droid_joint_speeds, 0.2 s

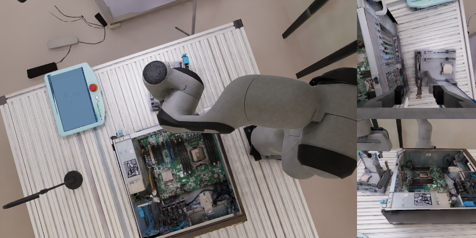R joints -1 1 -10 -139 3 135 15, 463 -85 216, -7 4 -100, 29 -95 -6, 46. Camera 390 69 1169, 1 -8 -100, -99 -17 0

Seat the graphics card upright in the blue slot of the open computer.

[-0.01, 0.12, 0.01, 0.01, 0.04, 0.11, -0.04, 0.41]
